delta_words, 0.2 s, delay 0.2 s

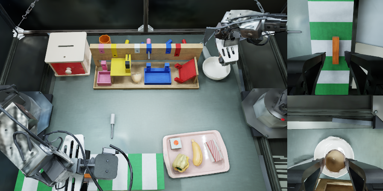R 315 672 492, 29 95 7, 4 6 -100, 39. L -148 584 61, 17 99 0, 2 0 -100, 34. Camera 770, 0 90 44, 100 -1 0

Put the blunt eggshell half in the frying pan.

R right 22 down 57 away 10 tipnear 3 cw 1 tipright 2 close 3 L right 0
